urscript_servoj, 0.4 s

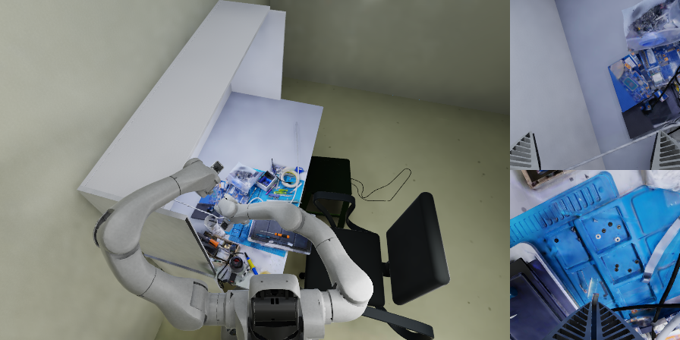R joints 39 21 -124 -61 15 -35 67, 496 101 39, 22 -22 -95, 70 71 0, 1. L joints -113 38 149 -120 -134 59 30, 521 285 392, 51 26 -82, -53 -66 -53, 119. Camera -142 31 1435, 57 1 -82, -2 -100 -3
servoj([0.6843, 0.3586, -2.1622, -1.0565, 0.2598, -0.6171, 1.1620]) # right
rq_move(253) # right
servoj([-1.9778, 0.6590, 2.6023, -2.0872, -2.3317, 1.0338, 0.5292]) # left
rq_move(3) # left

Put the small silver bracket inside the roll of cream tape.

servoj([0.7597, 0.3040, -2.1352, -1.1240, 0.2770, -0.6152, 1.1815]) # right
rq_move(255) # right
rq_move(1) # left
